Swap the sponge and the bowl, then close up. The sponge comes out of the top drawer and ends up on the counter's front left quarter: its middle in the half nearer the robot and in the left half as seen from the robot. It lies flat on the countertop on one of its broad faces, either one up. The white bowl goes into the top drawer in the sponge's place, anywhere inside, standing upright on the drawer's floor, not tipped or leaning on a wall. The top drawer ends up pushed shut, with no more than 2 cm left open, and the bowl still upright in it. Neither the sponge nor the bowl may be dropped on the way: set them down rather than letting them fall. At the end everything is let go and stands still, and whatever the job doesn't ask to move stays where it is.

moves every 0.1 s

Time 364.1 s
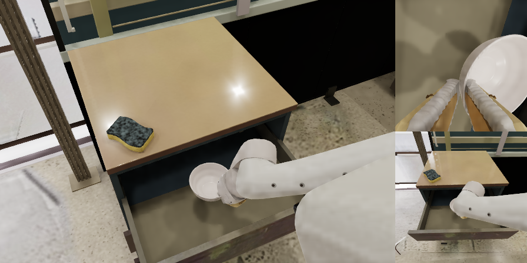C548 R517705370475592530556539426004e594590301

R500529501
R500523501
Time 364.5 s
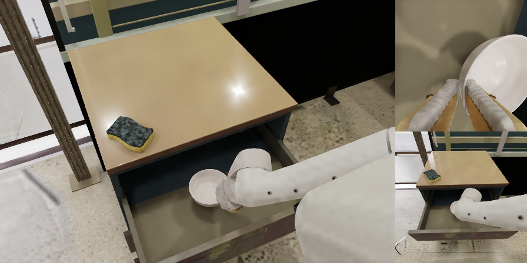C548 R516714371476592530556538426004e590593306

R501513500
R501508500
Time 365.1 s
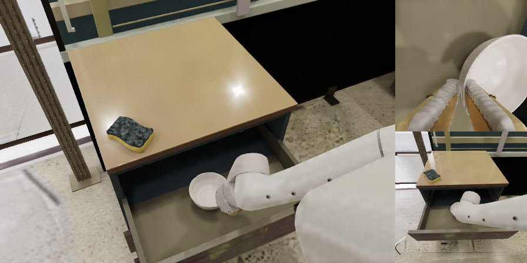C548 R516719371476592529556538426004e588594309

R501507500
R501507499
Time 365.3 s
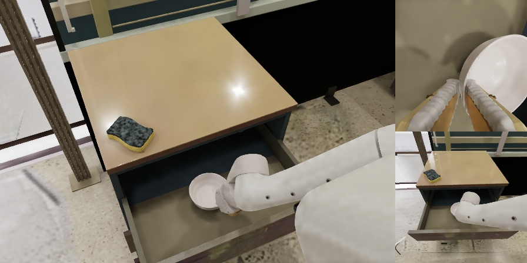C548 R516720371476592529556538426004e587594310

R501506499
R500503499500499499540
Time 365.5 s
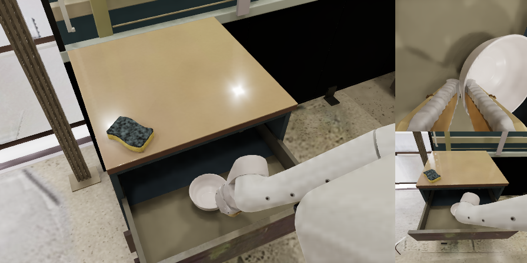C548 R516721371476592529556538426009e587594310

R500502499500500499540
R501501499500500500531
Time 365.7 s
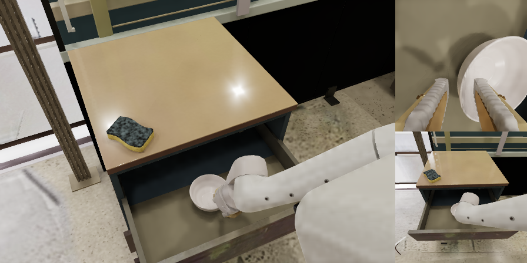C548 R516721371476592529556538426038e587594310

R501501499500500500511
R502501499
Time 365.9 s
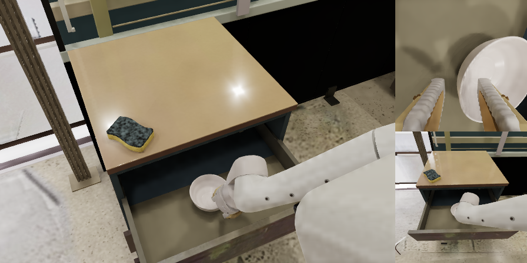C548 R516721371476592529556538427044e587594310

R502501499
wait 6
R502483496
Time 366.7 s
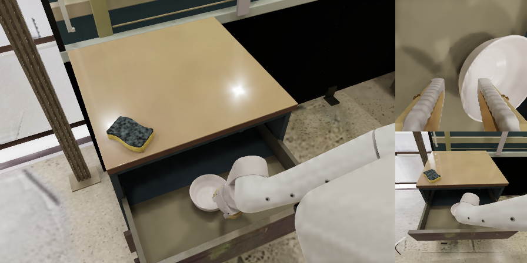C548 R517721371476593529556537426045e587594309

R504465491
R504448489
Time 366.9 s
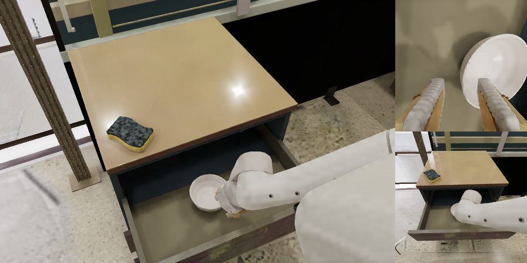C548 R518713368477593529557537426045e591592304

R503442488
R507445481
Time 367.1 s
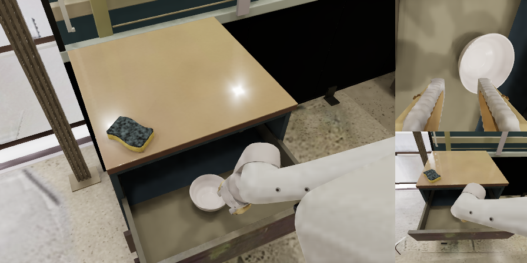C548 R520702365477593529557537426045e597589297

R511450473501502501500
R514469469500505500484
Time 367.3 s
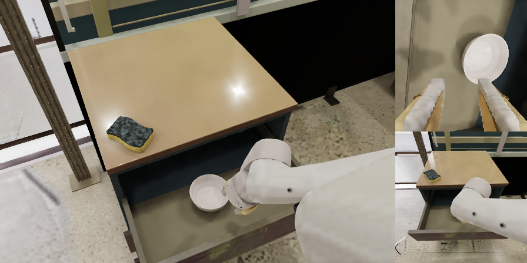C548 R522695361477593529555537425045e601587290

R514485468500506500484
R515494467500506500491
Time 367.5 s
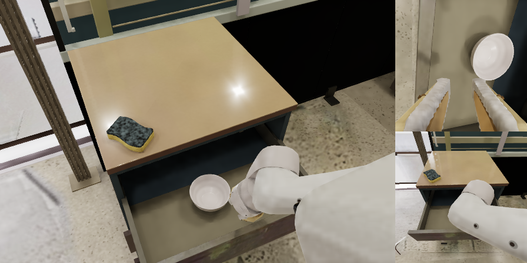C548 R525692352479593530551536422029e605586283

R509496479500504500500
R510498479500503500488
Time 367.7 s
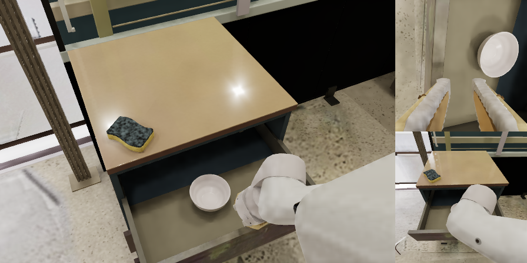C548 R527691348480593530549536421027e608586278

R512500471499505500488
R515498467500506500493
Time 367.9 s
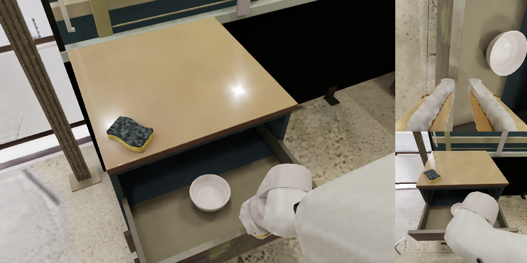C548 R530692342481594530545535418018e610585273

R510498478500503500500
R509508482500503499492
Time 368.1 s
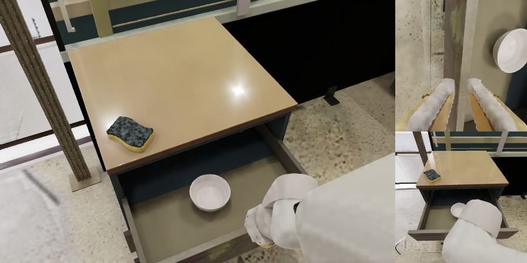C548 R532692337483594531543535417016e611585269

R510519478499505499492
R508518481500503500500
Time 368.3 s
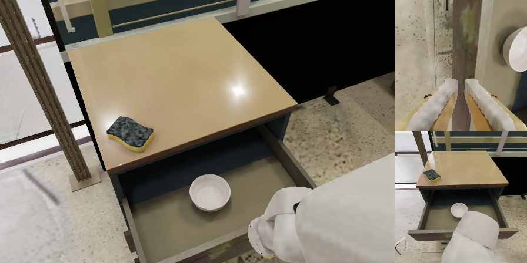C548 R534696333484594531540535415010e611585268

R503523492
R500531499
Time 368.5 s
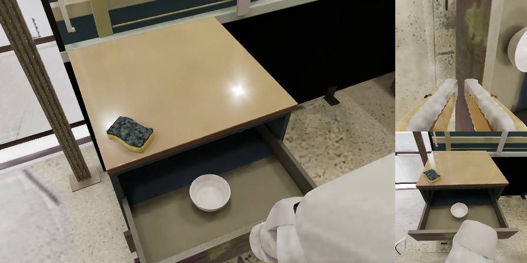C548 R535700332484593532539536415009e611585268

R500529499
R497524504
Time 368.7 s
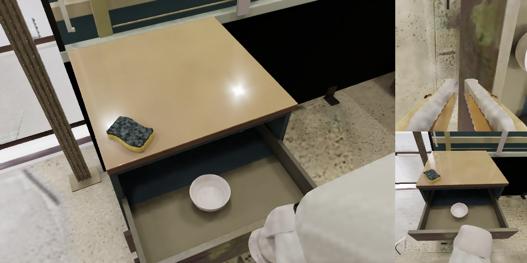C548 R535705332484593532540536415009e609585271

R493523510
R491517516
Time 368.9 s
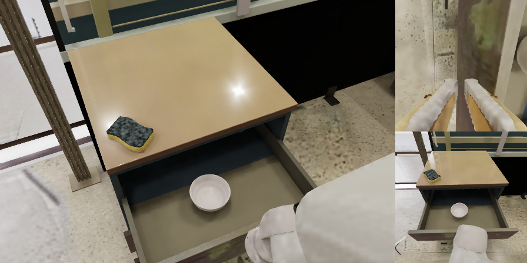C548 R534709335484593532540536416009e606585276

R490508519
R487502523501500501500
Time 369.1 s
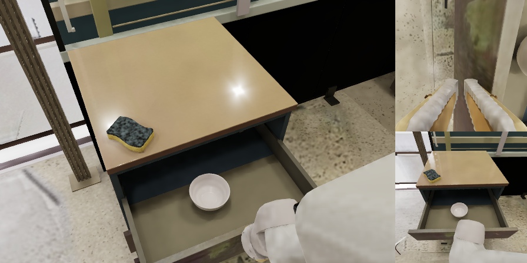C548 R532711338484594531540535415008e604586281

R486500527503500502500
R484500530503500502500
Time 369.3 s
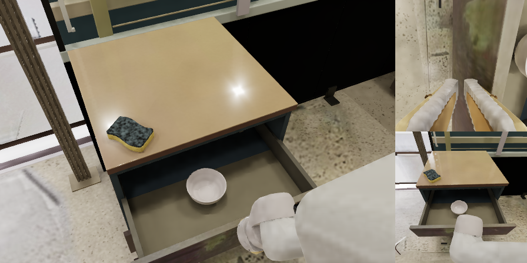C548 R529711345483593534540538417008e601587286

R483500533503500502500
R486500526
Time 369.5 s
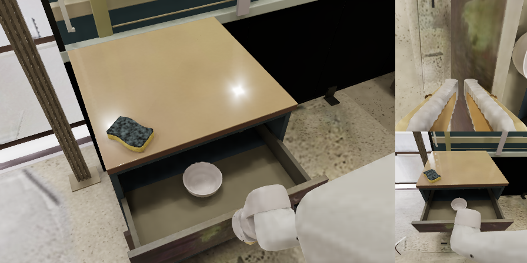C548 R526711351482592536540540417008e599587291

R486500526502500502500
R485500530503500502500
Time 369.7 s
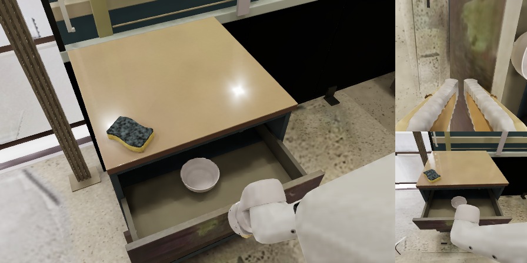C548 R524711356481591538539542418008e597588294

R486500526
R486500526502501501500
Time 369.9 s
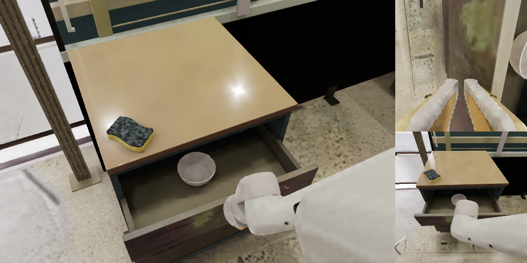C548 R522711360480590539539544419008e595589296

R485501531503500501500
R486500527503500502500
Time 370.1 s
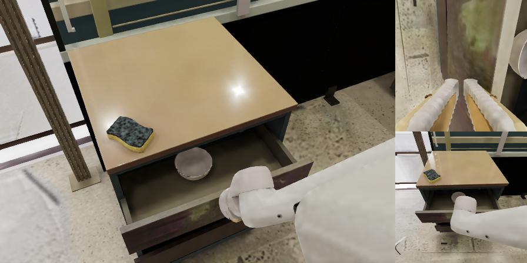C548 R519711367480589541538546420008e592590301

R486500527502500502500
R485501530503500502500
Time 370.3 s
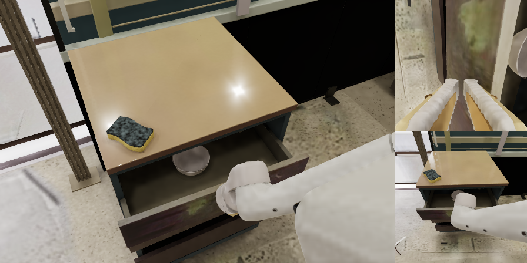C548 R517711372479588543538548421008e590591303

R486500527503500502500
R487500525
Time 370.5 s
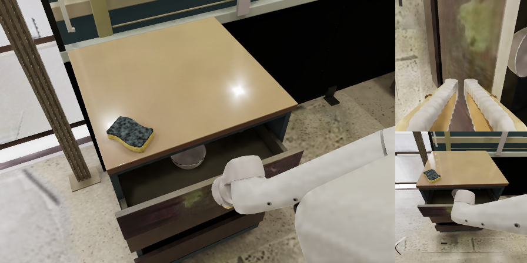C548 R514711377478587544537550422008e588592307

R488501524502500501500
R488501524503500502500
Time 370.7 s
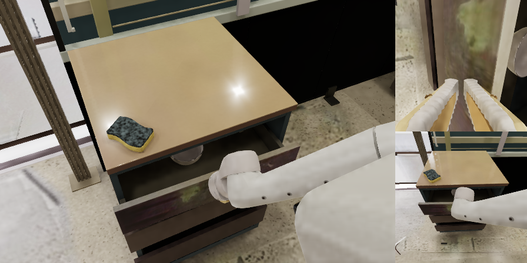C548 R512711382478586546537551422008e586593309

R491500516
R492500513
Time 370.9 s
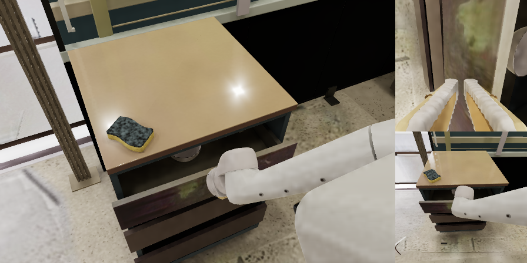C548 R511711385477585547537552423008e585594311

R493500512
R493499512501500501500
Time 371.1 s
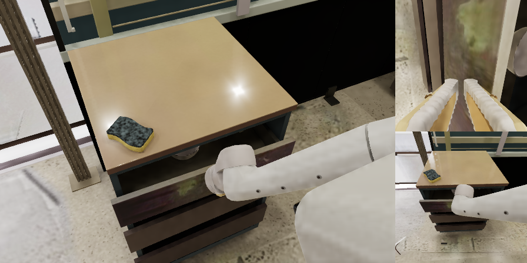C548 R510711386477585547537552423008e584595312

R494499510
R495499507
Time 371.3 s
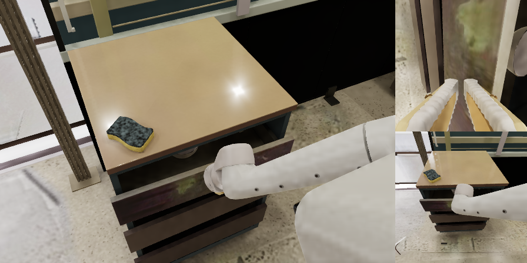C548 R509711388477585547536553423008e583595313

R496499506
R496499506
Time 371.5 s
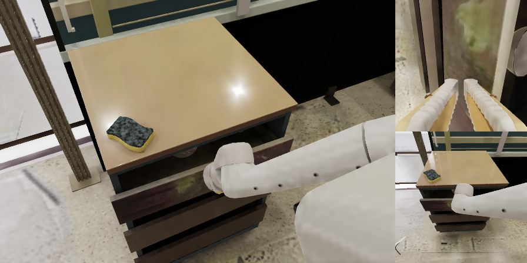C548 R509711389477585547536553423008e583595313

R495499507
R495499507
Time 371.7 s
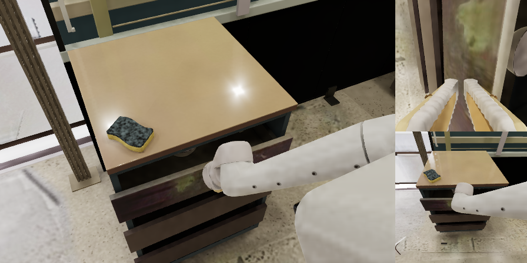C548 R508711390477585547536553423008e582596313

R495499507
R496499505
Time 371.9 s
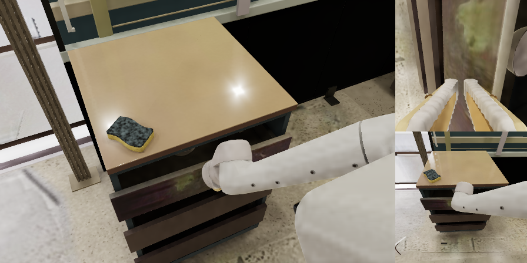C548 R508711391476585547536553423008e582596314

R497499503e502504504
R498499502e503503503
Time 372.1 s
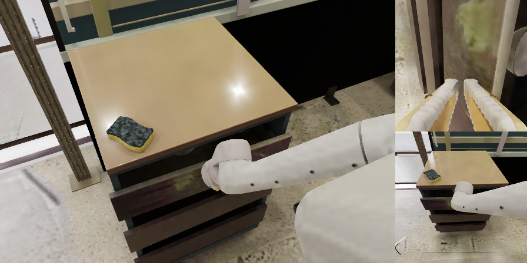C548 R508711391477585547536553423008e582596315

R498500502
R498500502
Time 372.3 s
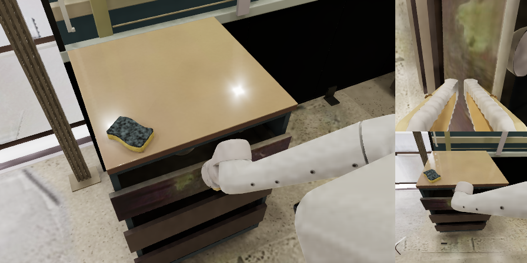C548 R507711391476585547536553423008e583597315

R498499502
R498499501
hold
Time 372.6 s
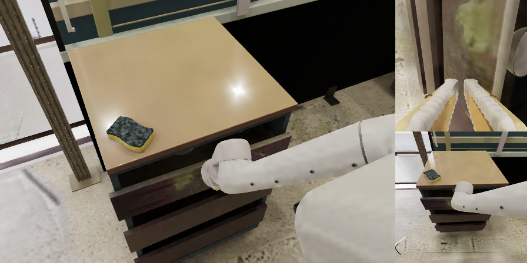C548 R507711392476585547536553423008e582597315

hold
hold
R505496487501500500516
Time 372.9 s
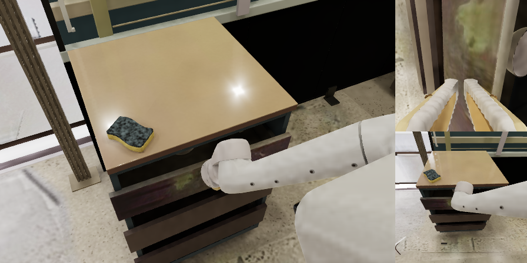C548 R507711392476585547536553423008e582597315

R511492474501500500516
R518487468500500499538
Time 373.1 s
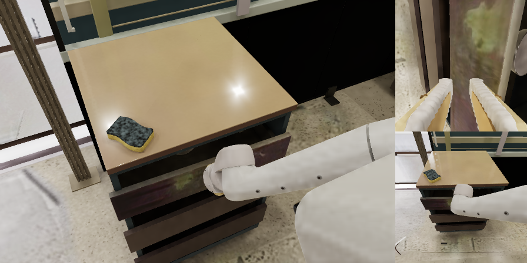C548 R509709385476584548536554424030e586594310

R520484470500500499531
R518484475500500500518
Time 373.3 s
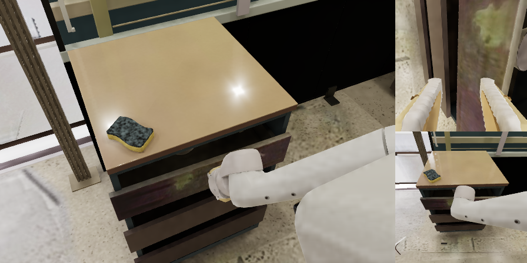C548 R512707381476585548536553424052e589593306

R521480473500500500535
R525476468500500499533
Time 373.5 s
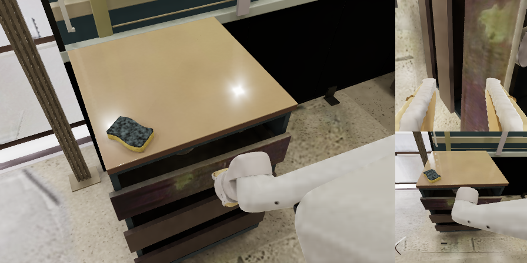C548 R516702374476585547536553423075e595590299

R527472466501501499540
R528471466501501500536
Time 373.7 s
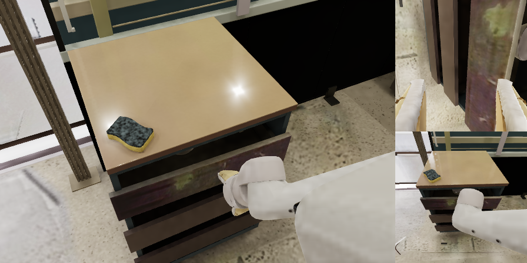C548 R521696367476585547536553423103e600588290

R518482479501500500524
R508494494501500500508
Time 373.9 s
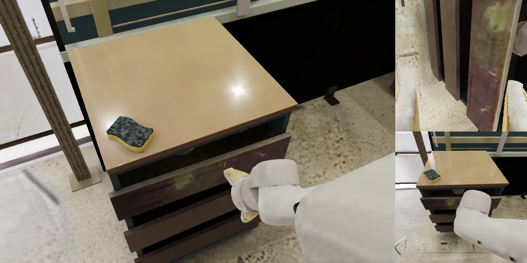C548 R524693364476584548536554424119e604587284

R502502498
R503503498
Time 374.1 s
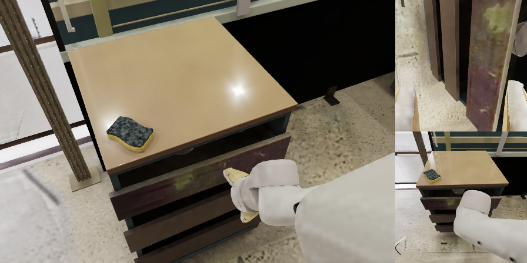C548 R524693364475584548536554424119e604586284

R503503498
R503502498
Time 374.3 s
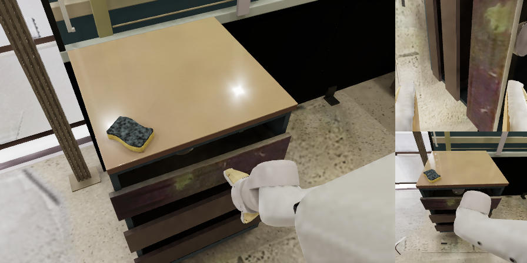C548 R524693364476584548536554424119e604586284

R502501499
R502501500
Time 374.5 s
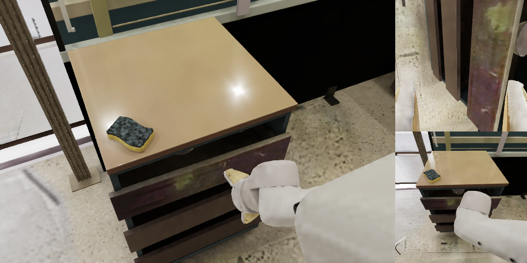C548 R524693364476584548536554424119e604586284

hold
hold
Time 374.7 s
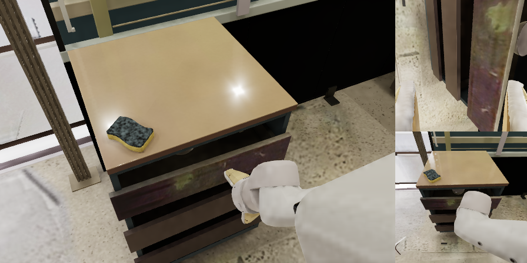C548 R524693364476584548536554424119e604586284

hold
hold
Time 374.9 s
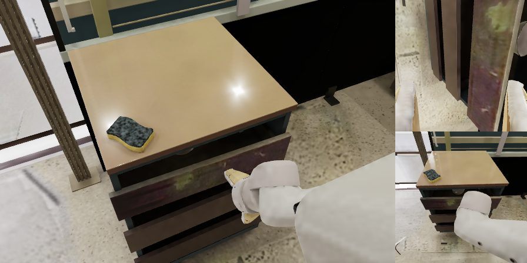C548 R524693364476584548536554424119e604586284

hold
hold
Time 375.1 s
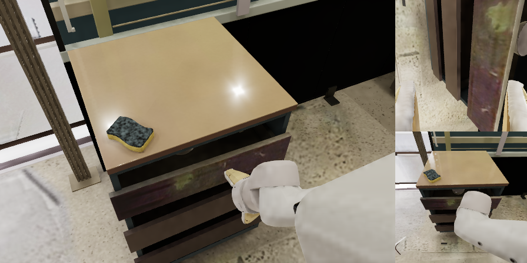C548 R524693364476584548536554424119e604586284

hold
hold
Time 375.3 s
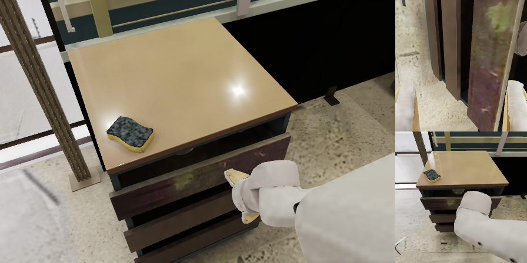C548 R524693364476584548536554424119e604586284

hold
hold
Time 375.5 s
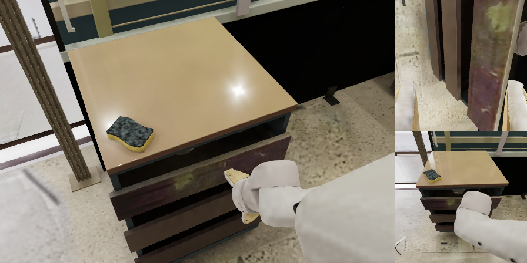C548 R524693364476584548536554424119e604586284

done
